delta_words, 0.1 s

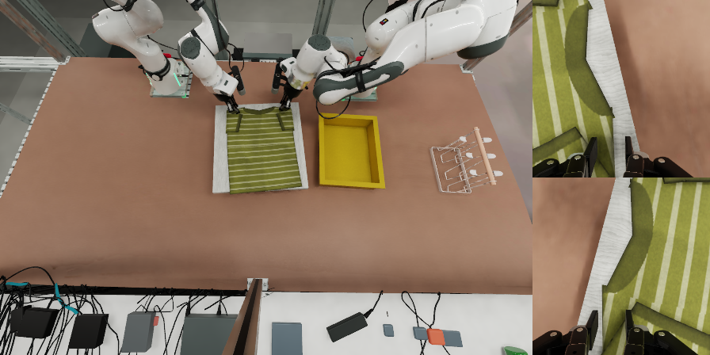R -138 811 612, 28 96 8, 26 1 -96, 33. L 77 810 630, -27 96 8, 17 -4 98, 33. Camera 936, 0 95 32, 100 0 0

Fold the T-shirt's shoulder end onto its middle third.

R right 1 down 4 away 3 tipnear 1 tipleft 1 close 3 L left 1 down 4 near 5 tipnear 2 ccw 1 close 3
